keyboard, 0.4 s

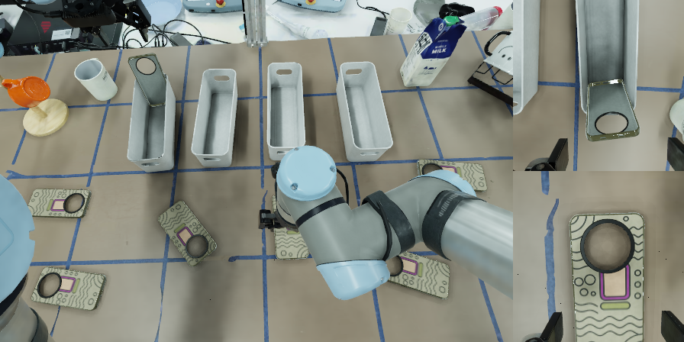R 50 643 151, 0 100 1, 100 0 2, 87. L -327 457 552, -2 99 12, -100 -1 -10, 88. Camera 693, -4 91 42, 100 5 0

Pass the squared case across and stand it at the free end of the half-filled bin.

R> f32 w2 q1 L> d19 r5 s22 k2 q6 l3
